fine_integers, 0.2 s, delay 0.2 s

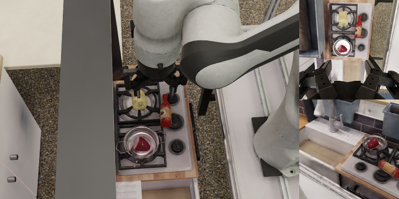R 341 -61 283, 2 1 -100, -100 -4 -2, 67. Camera 385 378 1049, -3 -48 -88, -100 7 0
34104,-6072,28270,-22496,21670,-68,6687

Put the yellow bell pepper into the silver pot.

35177,-10085,23458,-22787,21290,-267,6700
